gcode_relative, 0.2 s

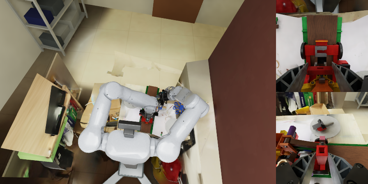R 450 -150 133, 6 70 -71, 100 -9 0, 20. L 306 -108 111, 1 -2 -100, 9 100 -2, 45. Camera -155 -47 1355, 48 3 -88, 10 -99 2

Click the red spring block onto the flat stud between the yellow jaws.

T1 G91 G1 X0.4 Y-0.3 Z0.0 A0.0 B0.0 C0.0 S12.8
T2 G91 G1 X3.1 Y-0.2 Z0.0 A0.0 B0.0 C0.0 S0.0
